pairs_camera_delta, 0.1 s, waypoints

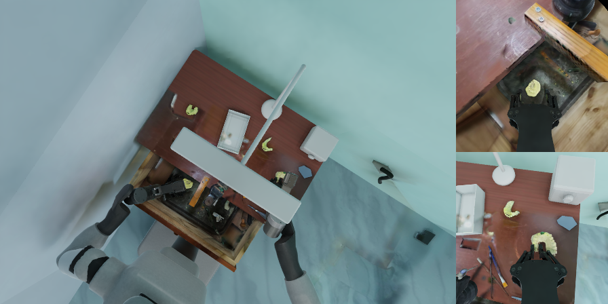R 204 116 1138, 20 -48 85, 93 36 -2, 12. L -210 151 1275, 56 -8 82, 21 98 -5, 62. Camera 1199, 0 -6 -100

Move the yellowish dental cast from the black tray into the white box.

R: position x=-49 y=-66 z=-26 rotation rx=+0.3 ry=-0.1 rz=-8.5 grip=-12 | L: position x=+0 y=+0 z=+0 rotation rx=+0.1 ry=+0.5 rz=+0.2 grip=-1
